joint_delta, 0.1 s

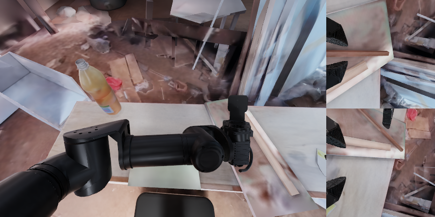R joints -80 -129 108 -134 -67 19 10, 286 -443 160, 64 20 -74, 30 -95 0, 56. L joints -49 3 -87 -86 92 0 59, 430 -242 67, 62 -42 -67, -24 -91 34, 30. Camera 170 24 560, 55 8 -83, 7 -100 -6

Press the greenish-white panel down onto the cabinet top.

R500500500500500500500501 L498577513381497529548527
